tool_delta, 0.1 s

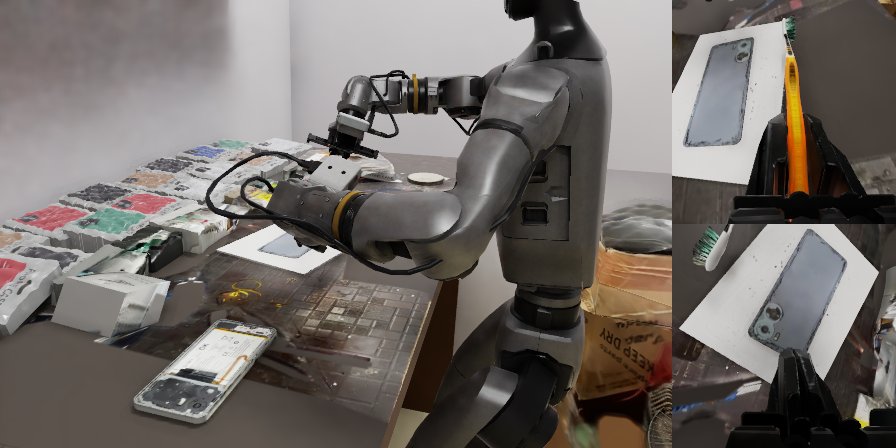R -8 266 960, -28 82 -49, -95 -32 0, 0. L 0 288 763, 27 53 81, 87 23 -44, 12. Camera 339, 0 33 94, 100 -1 0

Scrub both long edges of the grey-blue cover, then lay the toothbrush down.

R504505495497502498500 L497508503495506488488
